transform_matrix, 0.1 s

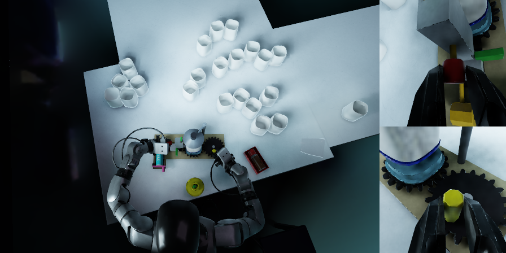R 333 -136 47, 67 58 -46, 66 -75 1, 17. L 363 77 100, 32 -71 -63, -89 0 -45, 21. Camera 77 -22 1150, 33 0 -94, -1 -100 0
right matrix: 0.343 0.660 0.669 0.333 0.311 -0.751 0.582 -0.136 0.886 0.008 -0.463 0.047; gripper: 0.017
left matrix: -0.319 -0.893 0.316 0.363 -0.706 0.002 -0.708 0.077 0.632 -0.449 -0.631 0.100; gripper: 0.021

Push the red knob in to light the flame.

right matrix: 0.343 0.660 0.669 0.333 0.310 -0.752 0.582 -0.136 0.887 0.007 -0.462 0.047; gripper: 0.000
left matrix: -0.315 -0.893 0.323 0.364 -0.714 -0.001 -0.700 0.070 0.625 -0.451 -0.637 0.100; gripper: 0.000
